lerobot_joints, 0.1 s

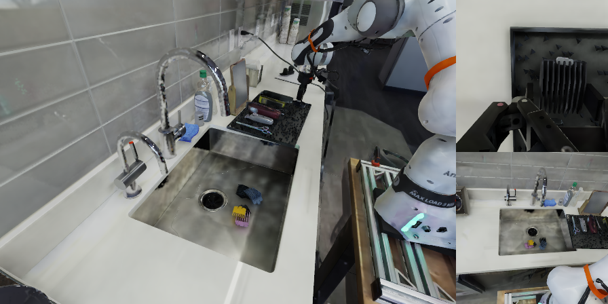R joints -57 52 -4 -77 5 129 -59, 368 -636 196, 0 1 -100, 6 100 1, 57. Camera 337 568 688, 26 -75 -60, -93 -37 5
{"j1.pos": -57.1, "j2.pos": 52.4, "j3.pos": -3.8, "j4.pos": -76.7, "j5.pos": 4.7, "j6.pos": 129.0, "j7.pos": -59.5, "grip.pos": 65}

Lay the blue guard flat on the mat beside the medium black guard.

{"j1.pos": -56.7, "j2.pos": 49.2, "j3.pos": -4.0, "j4.pos": -78.3, "j5.pos": 4.6, "j6.pos": 127.3, "j7.pos": -59.0, "grip.pos": 64}
